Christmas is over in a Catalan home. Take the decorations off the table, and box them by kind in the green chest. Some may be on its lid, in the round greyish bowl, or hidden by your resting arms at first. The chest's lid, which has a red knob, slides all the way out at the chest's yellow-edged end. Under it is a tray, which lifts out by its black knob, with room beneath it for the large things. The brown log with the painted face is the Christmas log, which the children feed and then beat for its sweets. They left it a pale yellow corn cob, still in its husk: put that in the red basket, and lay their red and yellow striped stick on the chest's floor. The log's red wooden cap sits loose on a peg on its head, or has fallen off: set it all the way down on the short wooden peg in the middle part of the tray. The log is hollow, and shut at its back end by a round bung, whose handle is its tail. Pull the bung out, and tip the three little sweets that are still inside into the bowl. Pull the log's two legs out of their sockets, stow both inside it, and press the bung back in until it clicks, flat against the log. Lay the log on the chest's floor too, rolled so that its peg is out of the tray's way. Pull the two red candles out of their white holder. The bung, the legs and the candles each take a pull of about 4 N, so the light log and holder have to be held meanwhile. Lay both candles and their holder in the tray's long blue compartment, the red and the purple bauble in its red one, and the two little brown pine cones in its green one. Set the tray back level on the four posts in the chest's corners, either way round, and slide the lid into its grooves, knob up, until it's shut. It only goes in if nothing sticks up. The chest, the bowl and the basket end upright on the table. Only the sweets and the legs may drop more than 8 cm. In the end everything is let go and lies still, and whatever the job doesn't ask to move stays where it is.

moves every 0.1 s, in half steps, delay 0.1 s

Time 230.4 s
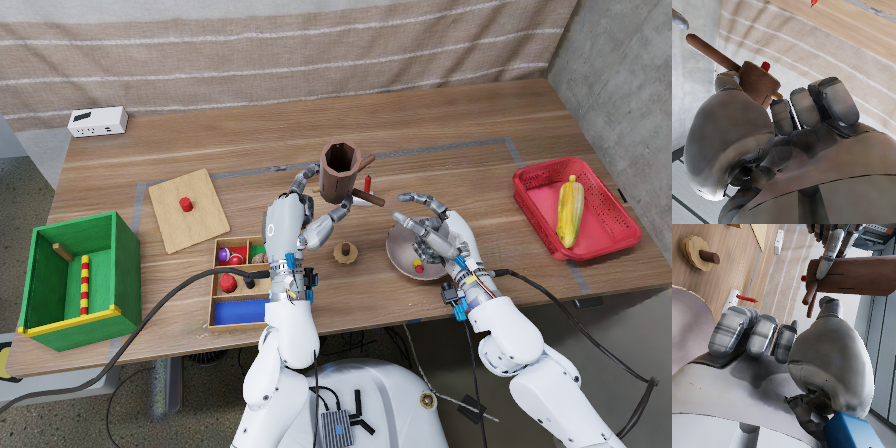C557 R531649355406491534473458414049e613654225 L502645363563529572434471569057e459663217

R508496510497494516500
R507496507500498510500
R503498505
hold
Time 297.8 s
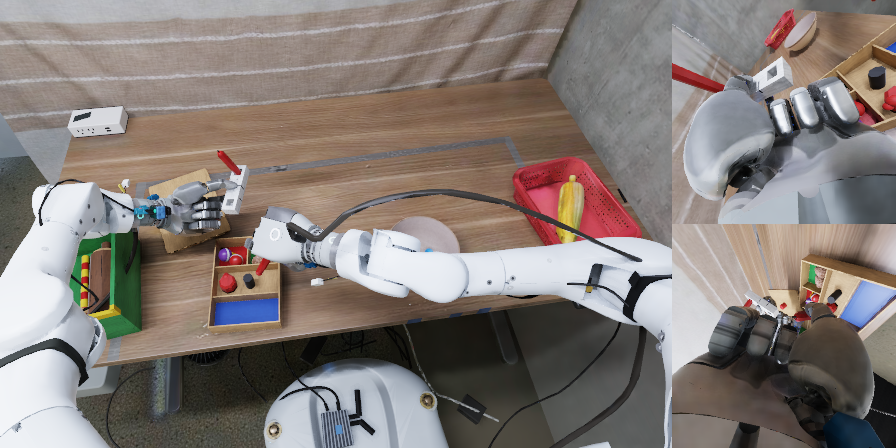C557 R472669344486587547581537454010e604630310 L450671383597478510521597509019e423610286

R478550474480524521494
R478548476480526519494
R477546473480526521494
R477546473482524521494
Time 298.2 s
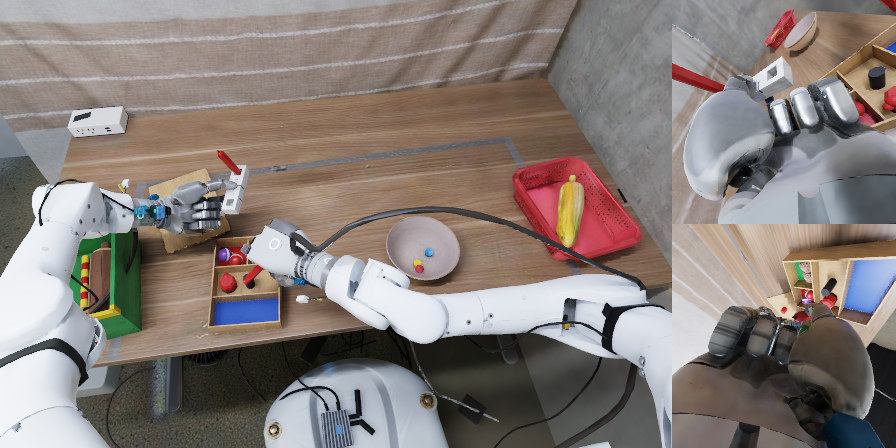C557 R467676341481590539564542436009e598641302 L450671383597478510521597509019e423610286

R478548476482526521494
R478546476480526521494
R478544476480526521494
R478544478482526521494
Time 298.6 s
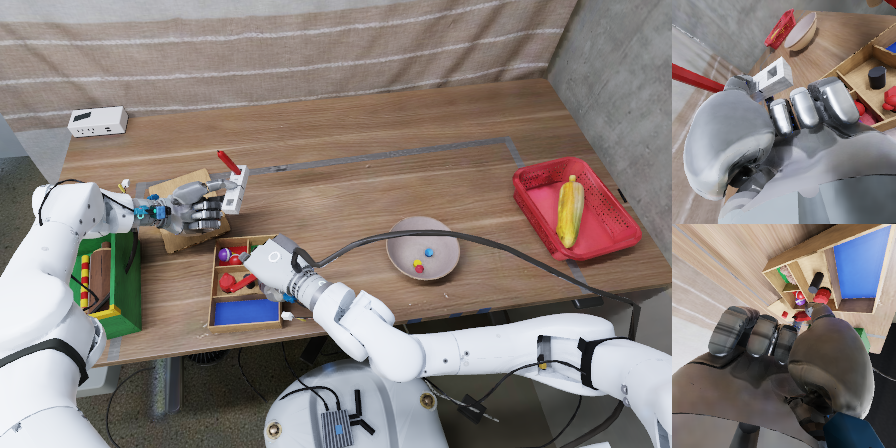C557 R463684338473591533544542421009e591652291 L450671383597478510521597509019e423610286

R480554478483522517494
R484566479485520514494
R494572489490512508494
R498576489493504503494
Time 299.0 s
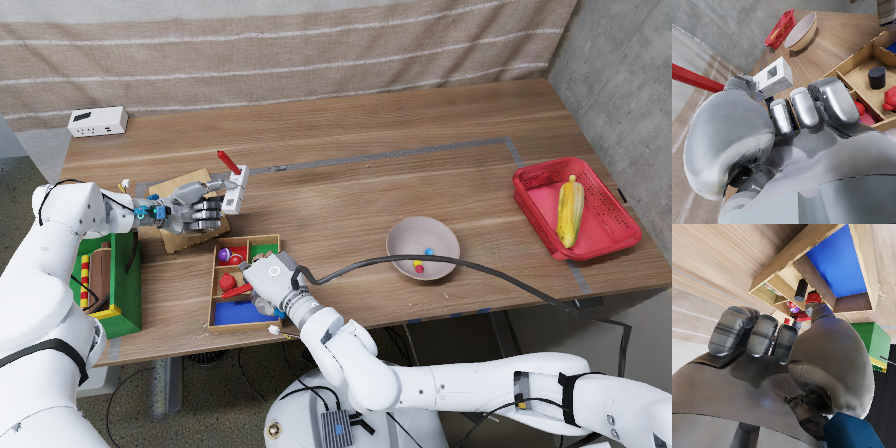C557 R459693336466590529527538412009e584659280 L450671383597478510521597509019e423610286

R503554496
R501532496
R499512496500500500519
R499506496500500500519
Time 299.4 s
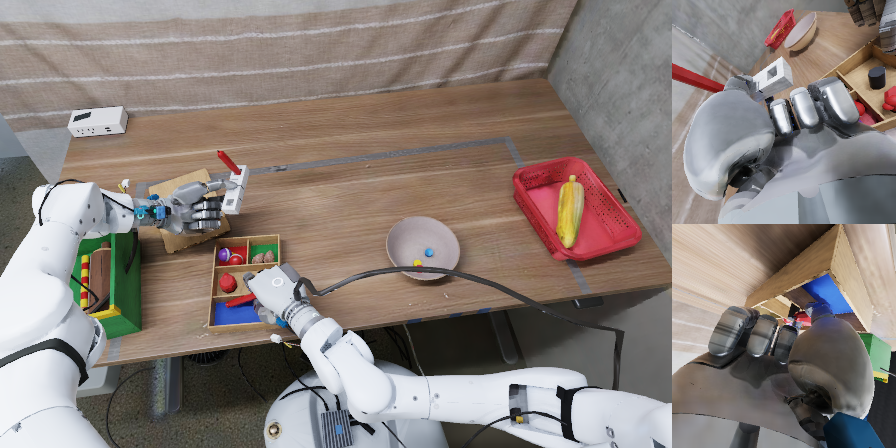C557 R459702335466590528525537411010e582660276 L450671383597478510521597509019e423610286

R499500496500498500512
hold
hold
hold
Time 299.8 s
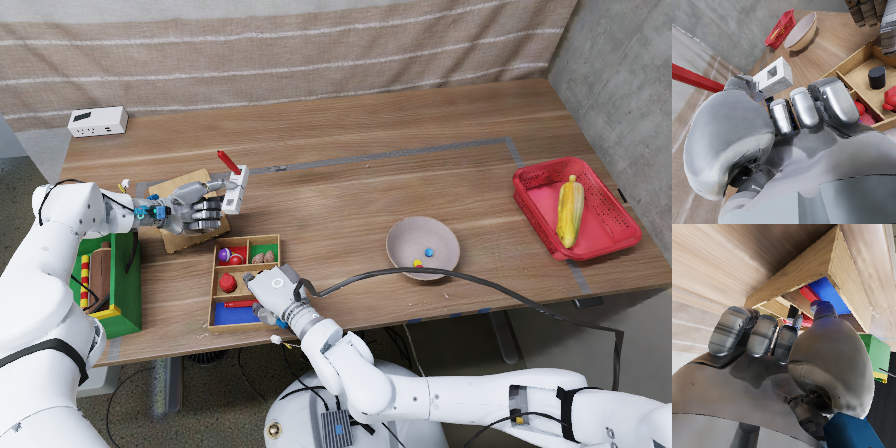C557 R459702335466590528526537411022e583660276 L450671383597478510521597509019e423610286

hold
R500460500
R500416500
R495386503502500502540
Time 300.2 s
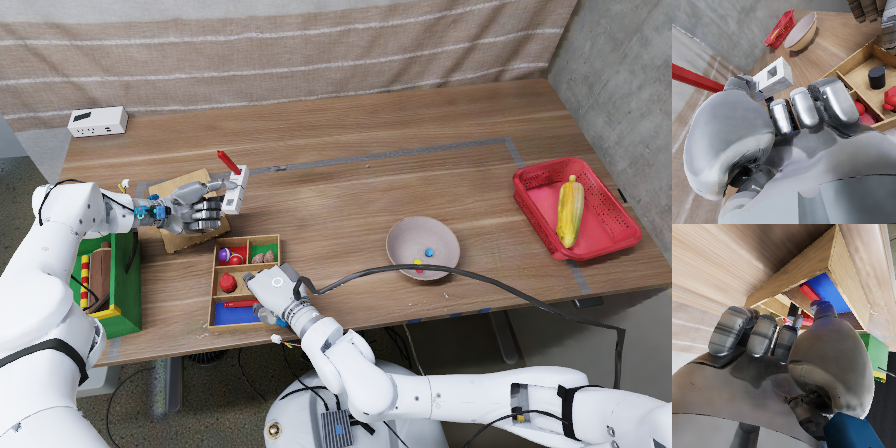C557 R459698335467591527526536410022e583660277 L450671383597478510521597509019e423610286

R496386501502500502540
R496430499502500502527
R496472499502500502512
R498500498500500500505
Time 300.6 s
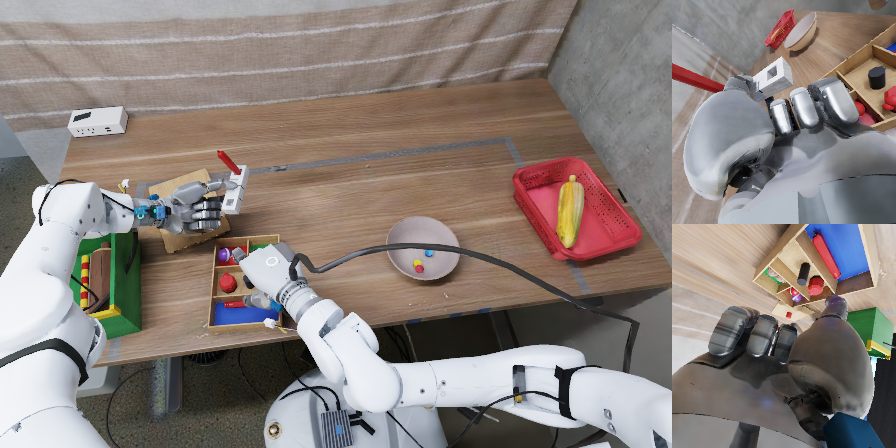C557 R459681335466590528526537411066e582657283 L450671383597478510521597509019e423610286

hold
hold
hold
R515486509503500496479 L514502501501504506490
R531472518503500494479 L526506503501508514490
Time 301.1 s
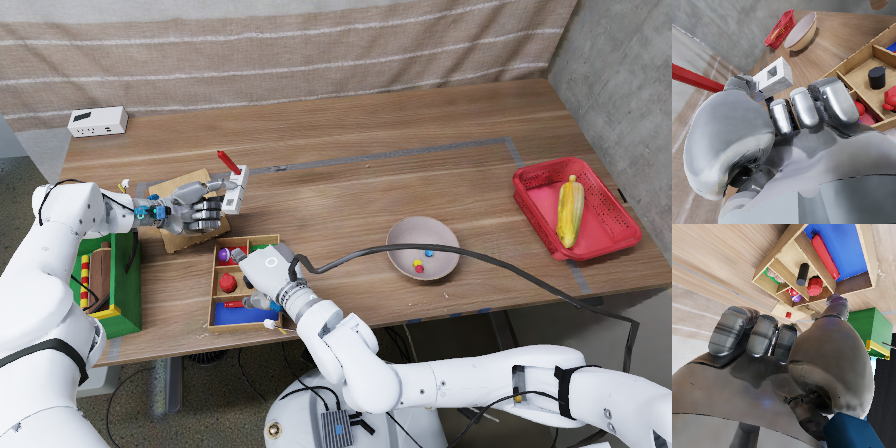C557 R459681335467590528526537411064e583657284 L450671383597479510520598508019e423610286

R545458531505500493492 L538502505501512518490
R551452534505498493500 L543500508502514521490
R552448538507500493500 L546502506502514521490
R534462527507500495500 L534500504501510514490
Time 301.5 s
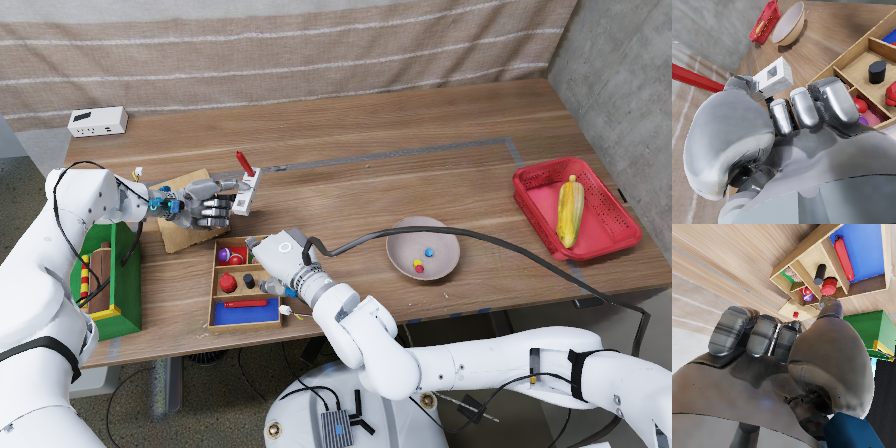C557 R468674340471591530528538412049e589653290 L457673383600492503507599508019e422607286

R532466526505500495500 L534502504499510514490
R543464530506498491500 L538506505500512520490
R553452540508500491500 L550504507502514523490
R535464529505500495500 L533498506502510513490
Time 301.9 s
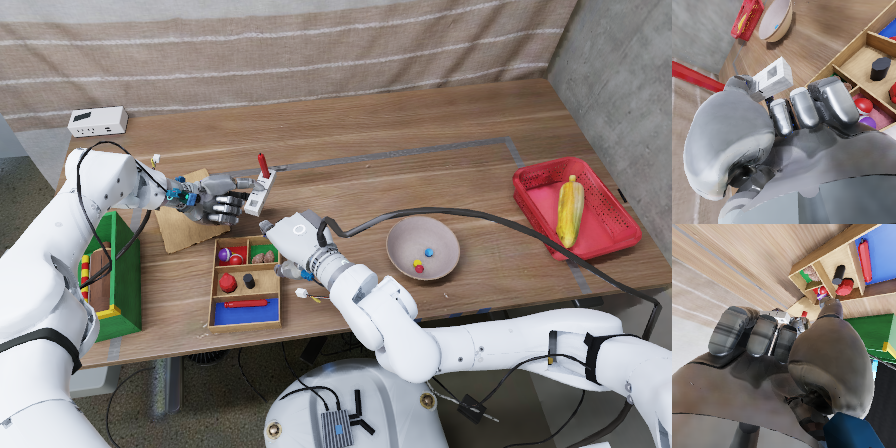C557 R476668345476591532531539413049e595649295 L464675384600505495495600507019e424604288

R535472533507500493500 L534500504500510512490
R545478541508498487500 L536506505500510520490
R555474553511500486500 L548504507502514523490
R536478537508500491500 L534498504502510513490
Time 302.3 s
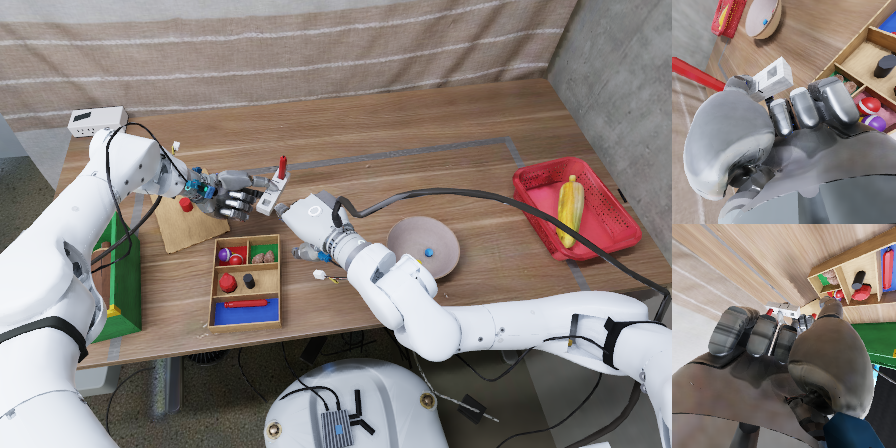C557 R484663352482591537534541415049e601643299 L471676385598517488484598508019e426602292

R534482537508500489500 L531502506499510514490
R543486545509498485500 L533508506500510520490
R554480557511500484500 L551504508502514523490
R535482539508500489500 L532500504501510514490
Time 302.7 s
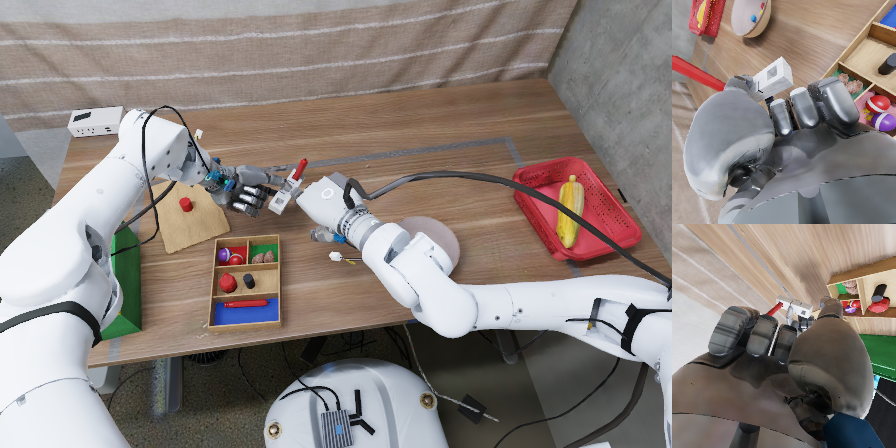C557 R491660360489590541539542418049e607638302 L478677386594529481472596510019e431600296

R526492544510500488500 L534502504501510514490
R531500555512498480500 L535508507500512522490
R537502564514500478500 L550504507500514522490
R521498561514500480500 L537500507501510516490
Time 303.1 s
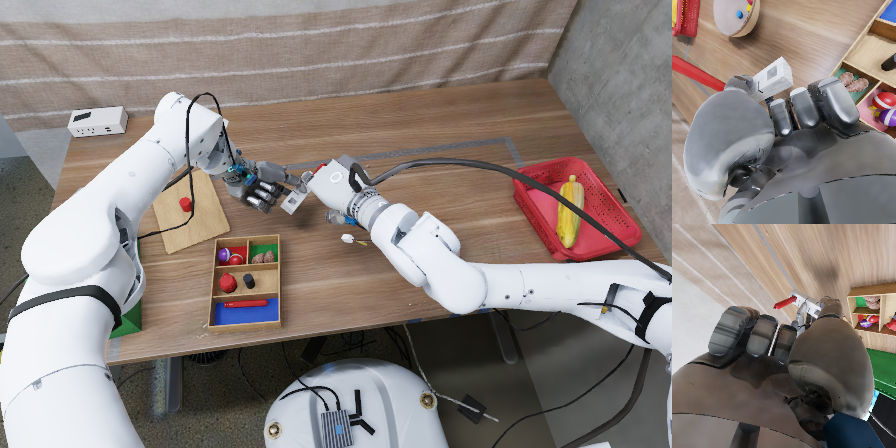C557 R497659369499588548544544421049e610632305 L485679386588541474461591512019e438597300

R507498552512498482500 L519502506502506513490
R500496543509498483500 L511504504500504510490
R500496535509500485500 L511502504500504508490
R499498526506500489500 L509500504
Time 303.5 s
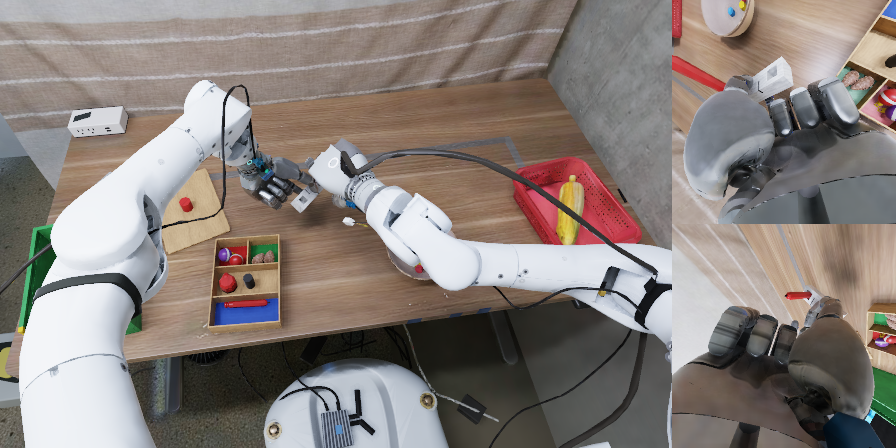C557 R499659379509583555550544425049e609629309 L490679387583548470454588514019e444595303

R494500519505498493500 L504500503
R495498515505500495500 Le504486503
R493498513503500494500 Le502486502
R492498513503500493500 L491500502
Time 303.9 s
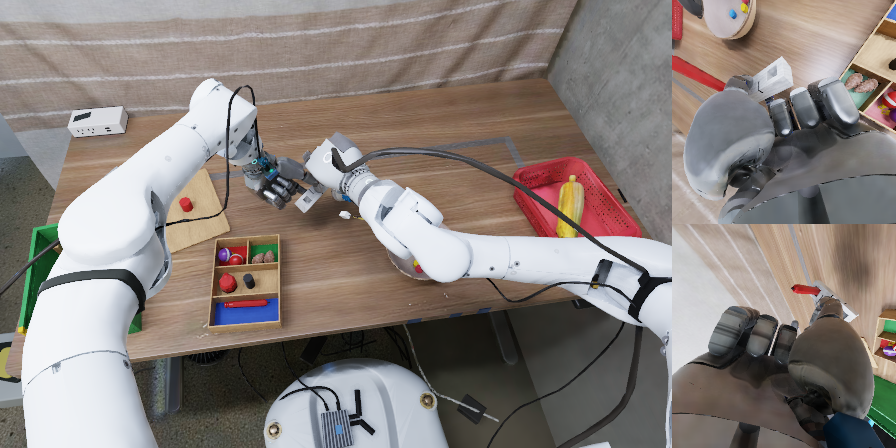C557 R499658383513581558552544427049e607627311 L491679387582548470454588514019e445594304

R492498513503498493500
R492498511503498494500 L504498499
R497500507
hold
